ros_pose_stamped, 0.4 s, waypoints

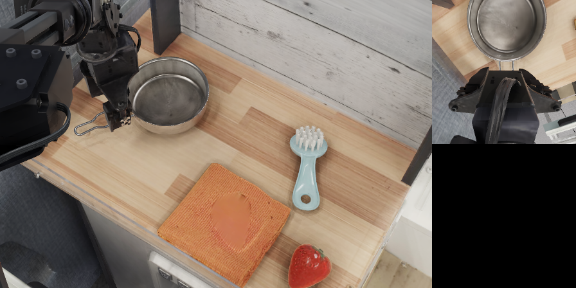R 277 170 46, -1 1 -100, -46 -89 -1, 43. Camera 21 -144 596, 43 29 -85, 56 -83 0
pose: {position: {x: 0.2767, y: 0.1704, z: 0.0463}, orientation: {x: -0.972, y: 0.236, z: 0.005, w: 0.005}}
gripper: {position: 0.0432}

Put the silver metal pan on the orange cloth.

pose: {position: {x: 0.2750, y: 0.1694, z: 0.0320}, orientation: {x: -0.972, y: 0.237, z: 0.012, w: -0.002}}
gripper: {position: 0.0420}
